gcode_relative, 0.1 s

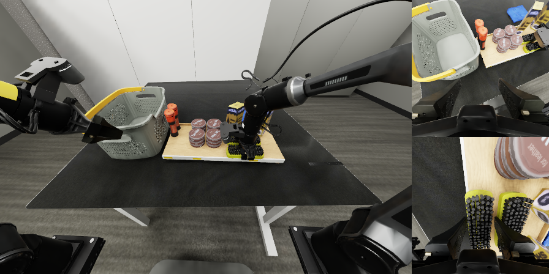R 292 -181 62, 9 -2 -100, 99 -9 9, 60. L 222 222 251, 55 -24 -80, -41 -91 0, 83. Camera -22 -24 439, 73 -2 -68, -4 -100 -1

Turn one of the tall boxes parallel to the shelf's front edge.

T1 G91 G1 X0.3 Y0.1 Z15.4 A0.3 B0.0 C-0.8 S60.6
T2 G91 G1 X0.0 Y0.0 Z0.0 A0.0 B0.0 C0.0 S84.1
